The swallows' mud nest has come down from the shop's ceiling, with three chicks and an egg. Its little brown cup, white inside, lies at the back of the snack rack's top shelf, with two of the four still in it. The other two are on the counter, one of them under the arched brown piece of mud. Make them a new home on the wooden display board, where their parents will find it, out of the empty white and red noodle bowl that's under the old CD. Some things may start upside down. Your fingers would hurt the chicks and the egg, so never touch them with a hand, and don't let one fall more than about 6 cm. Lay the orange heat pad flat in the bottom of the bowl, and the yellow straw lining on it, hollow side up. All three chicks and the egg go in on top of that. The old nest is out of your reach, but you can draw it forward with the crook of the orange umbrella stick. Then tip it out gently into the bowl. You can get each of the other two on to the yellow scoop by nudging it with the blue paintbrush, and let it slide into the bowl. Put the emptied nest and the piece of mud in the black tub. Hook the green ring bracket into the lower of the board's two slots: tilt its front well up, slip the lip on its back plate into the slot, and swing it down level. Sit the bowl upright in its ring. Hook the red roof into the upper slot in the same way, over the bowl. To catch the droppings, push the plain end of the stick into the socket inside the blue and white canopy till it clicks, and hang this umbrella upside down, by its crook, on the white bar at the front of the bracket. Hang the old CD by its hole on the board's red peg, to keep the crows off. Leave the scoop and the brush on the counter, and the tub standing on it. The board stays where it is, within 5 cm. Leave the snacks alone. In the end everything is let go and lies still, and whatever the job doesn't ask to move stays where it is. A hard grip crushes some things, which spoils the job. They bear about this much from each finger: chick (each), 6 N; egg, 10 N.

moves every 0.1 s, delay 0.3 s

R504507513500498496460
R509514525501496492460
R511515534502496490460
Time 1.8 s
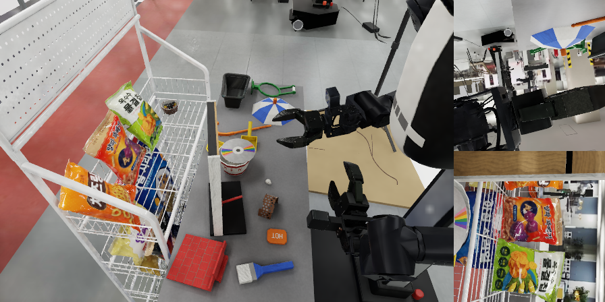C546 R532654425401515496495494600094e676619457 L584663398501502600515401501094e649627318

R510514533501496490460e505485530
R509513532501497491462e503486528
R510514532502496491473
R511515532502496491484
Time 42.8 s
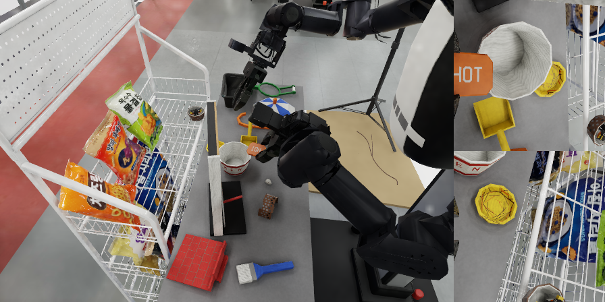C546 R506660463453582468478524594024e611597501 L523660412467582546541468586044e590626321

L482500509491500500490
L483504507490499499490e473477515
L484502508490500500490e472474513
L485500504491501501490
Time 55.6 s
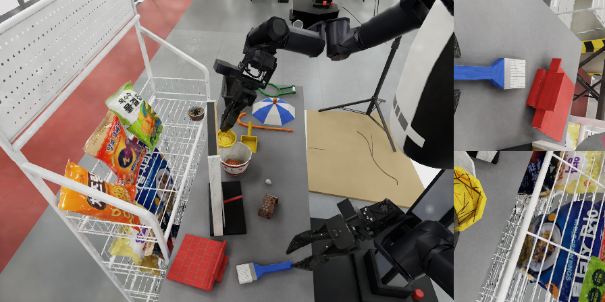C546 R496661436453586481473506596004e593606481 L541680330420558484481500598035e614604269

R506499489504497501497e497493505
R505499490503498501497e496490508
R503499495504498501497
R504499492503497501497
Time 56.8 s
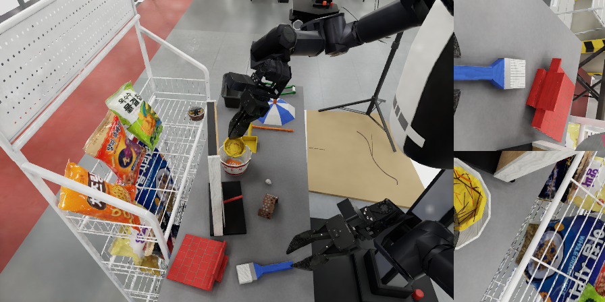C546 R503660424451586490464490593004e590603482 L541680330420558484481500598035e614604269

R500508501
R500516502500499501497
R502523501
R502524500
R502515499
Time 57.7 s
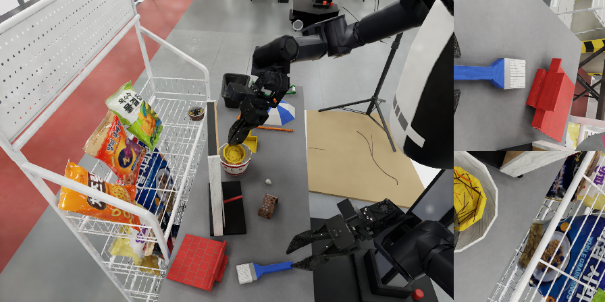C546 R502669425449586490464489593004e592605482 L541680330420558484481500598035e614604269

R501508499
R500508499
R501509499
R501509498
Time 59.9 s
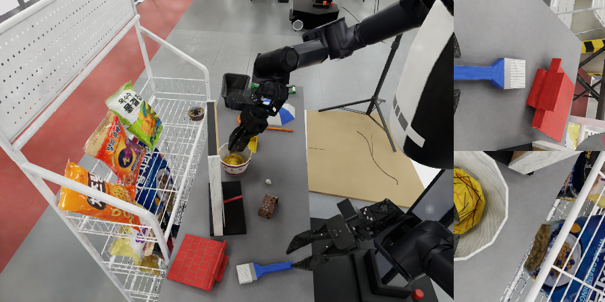C546 R503674425451586490464490593012e593605483 L541680330420558484481500598035e614604269

R500482538496505494500
R503488535495504493500
R500491522497503497500
R500492523498504497540e501483514
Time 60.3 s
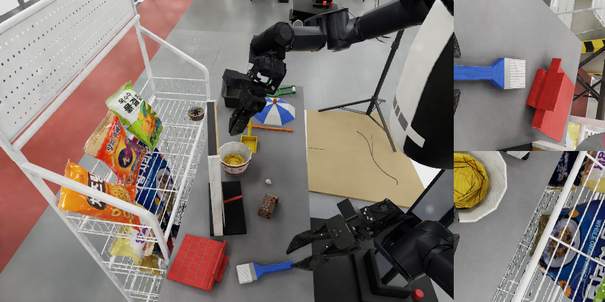C546 R504664438458590488469498595012e593600488 L541680330420558484481500598035e614604269

R503491525496504495540e501479515
R500488539497506495540
R501493522498503497540
R499494521497504498540
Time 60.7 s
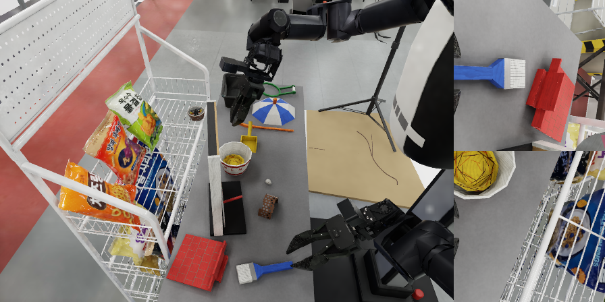C546 R504660448462591485474505596038e593594493 L541680330420558484481500598035e614604269

R499493527496505497530e502483511
R497490539497508497517e502479512
R497494524499505498507
R493500520499506501500
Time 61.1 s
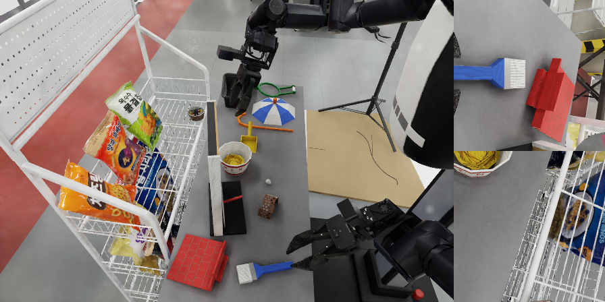C546 R505658459465592483480511597084e594589497 L541680330420558484481500598035e614604269

R489503525499509503500
R488502531500511503500
R483506526501511507500
R476511523502511511500
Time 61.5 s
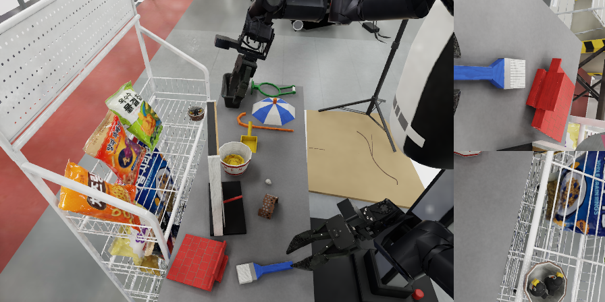C546 R501656470463592486491512599091e596585500 L541680330420558484481500598035e614604269

R488510511501506507500
R487511504502505509500
R476512506504506514500
R477520502505505515500
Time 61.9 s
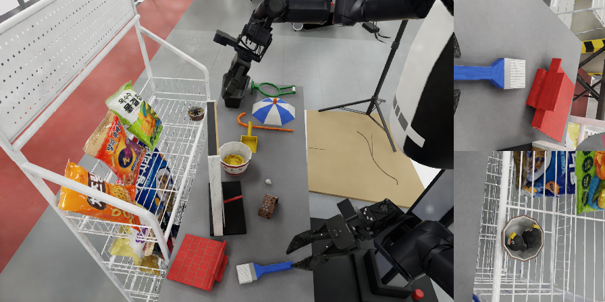C546 R494659479451587493503509599091e600588501 L541680330420558484481500598035e614604269

R479519497504504514500
R489515493502502508500
R492513494502501507500
R488509498503502509500
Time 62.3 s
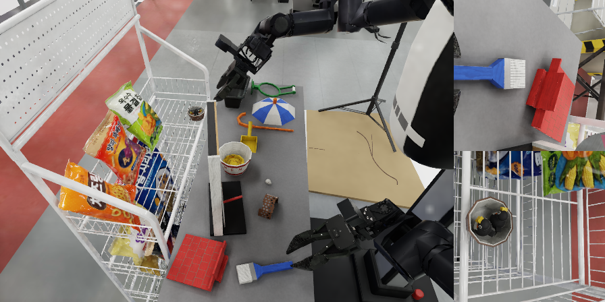C546 R483663482433574504510504599091e604594500 L541680330420558484481500598035e614604269

R491513494502501507500
R493512495501501505500
R495507498501501503500
R496507498501500503500
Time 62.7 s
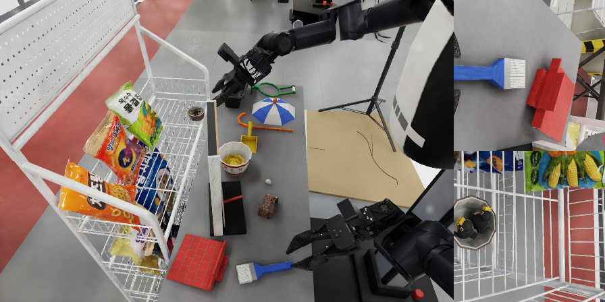C546 R478667481425566508512501599091e606599498 L541680330420558484481500598035e614604269

R495506498501500504500
R496508498501501503500
R495508497501501503500
R495506498501501503500
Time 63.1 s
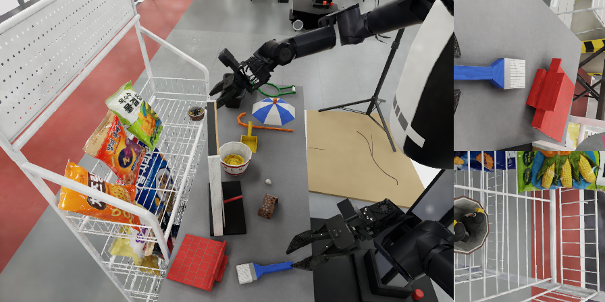C546 R475668481421561511514500599091e606602496 L541680330420558484481500598035e614604269

R498506498
R500504498
R500502498
R500501498
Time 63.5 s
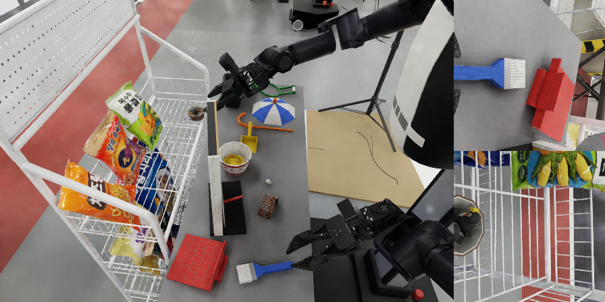C546 R474670481419558513515499599091e606604494 L541680330420558484481500598035e614604269

R500501498
R500501498
hold
hold
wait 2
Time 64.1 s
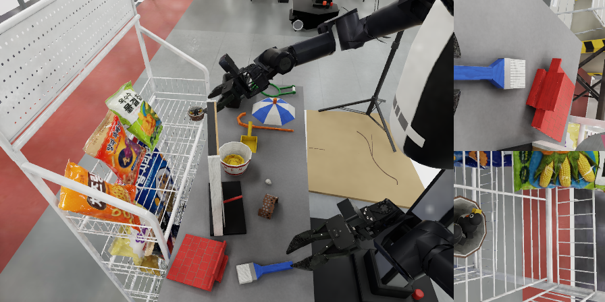C546 R474671481419558512515500599091e605604493 L541680330420558484481500598035e614604269

R494508501
R489516501
R493513501
R493511503
R490510503
R491512502
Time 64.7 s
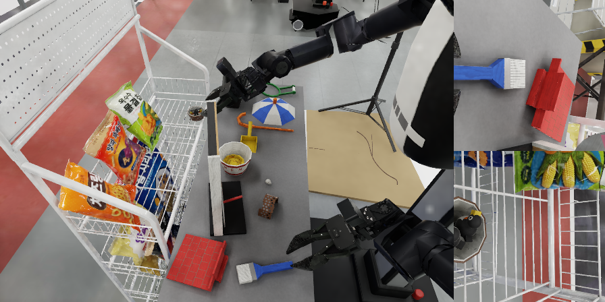C546 R471675480419558512514500599091e603606490 L541680330420558484481500598035e614604269

R493509503
R496505503
R496504502
R495504501
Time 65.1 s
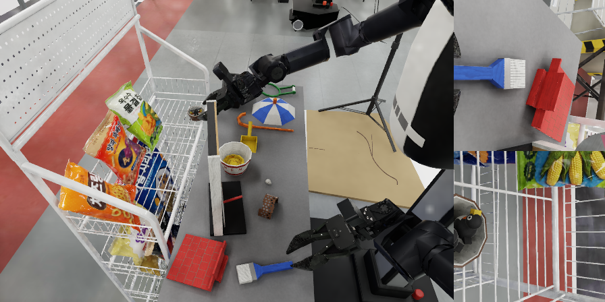C546 R468679481419558512515500599091e599607487 L541680330420558484481500598035e614604269

R494505501
R494505502
R495505502
R497503502
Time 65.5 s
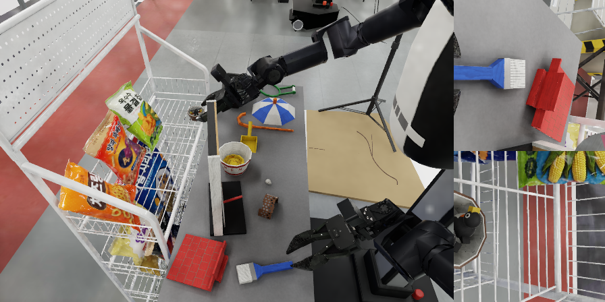C546 R466680481419558512515500599091e597607484 L541680330420558484481500598035e614604269

R499501501500500501460
R500500501500500501460
R501501501500500500460
R501501501500500500460
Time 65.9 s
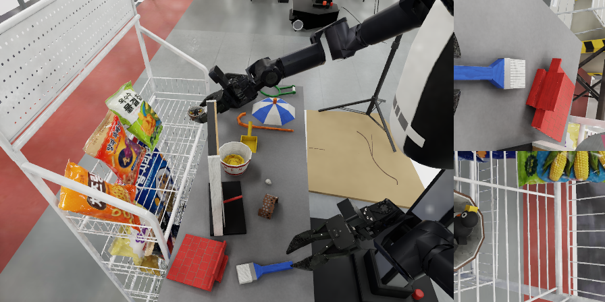C546 R464681481419557512515500599087e595607483 L541680330420558484481500598035e614604269

R501501501500500499460
R501501501500500499460
R500501501500500500460
R500501501
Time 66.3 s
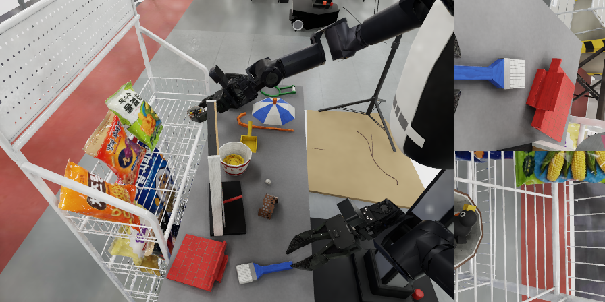C546 R464681481419557512515500599070e596607483 L541680330420558484481500598035e614604269

R501501501
hold
hold
R503490499
